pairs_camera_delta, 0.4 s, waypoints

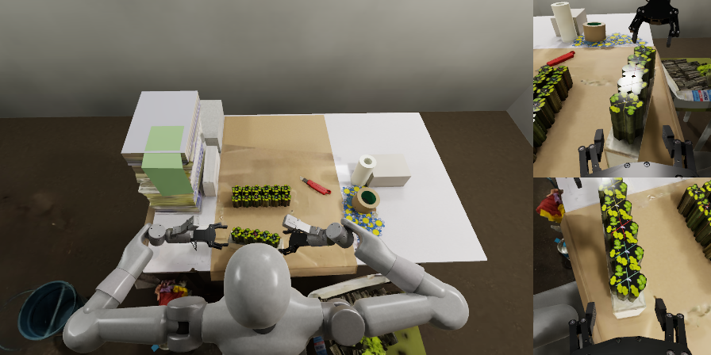R 71 252 1100, -69 23 69, 26 -81 53, 70. L -172 237 1132, 94 7 32, 13 82 -55, 70. Camera 1229, 0 -55 -83

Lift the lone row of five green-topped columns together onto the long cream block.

R: position x=+2 y=+1 z=+2 rotation rx=-0.3 ry=+0.4 rz=+0.1 grip=+1 | L: position x=-2 y=-1 z=+2 rotation rx=+0.1 ry=-0.3 rz=-0.1 grip=+1
